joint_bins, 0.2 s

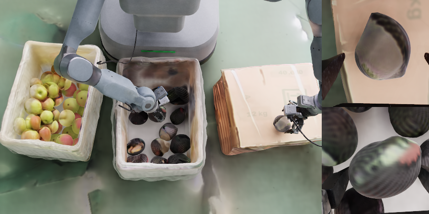R joints 6 73 -99 85 25 -22 -29, 290 3 75, -13 20 -97, 82 57 0, 85. L joints 138 21 -56 -62 -34 -30 52, 381 546 249, 3 -33 -94, -100 0 -4, 100. Camera 933 -4 1924, -34 1 -94, -2 100 2

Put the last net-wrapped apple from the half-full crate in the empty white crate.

127 128 128 127 127 129 128 186 131 129 128 129 127 128 126 253
